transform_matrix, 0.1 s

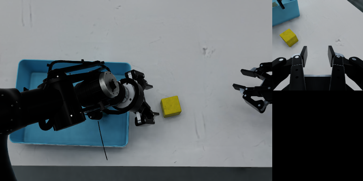R 396 -235 172, 41 65 -64, 85 -53 0, 43. L 355 -5 117, 9 -49 -87, 98 19 0, 75. Camera 144 42 1056, 25 0 -97, -1 -100 0
right matrix: 0.345 0.846 0.406 0.396 0.541 -0.533 0.650 -0.235 0.767 -0.004 -0.642 0.172; gripper: 0.043
left matrix: -0.161 0.983 0.091 0.355 0.851 0.185 -0.491 -0.005 -0.499 -0.002 -0.866 0.117; gripper: 0.075

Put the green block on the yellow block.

right matrix: 0.345 0.846 0.407 0.396 0.541 -0.533 0.650 -0.235 0.767 -0.004 -0.642 0.172; gripper: 0.044
left matrix: -0.153 0.984 0.093 0.358 0.851 0.179 -0.493 0.028 -0.502 0.004 -0.865 0.134; gripper: 0.076
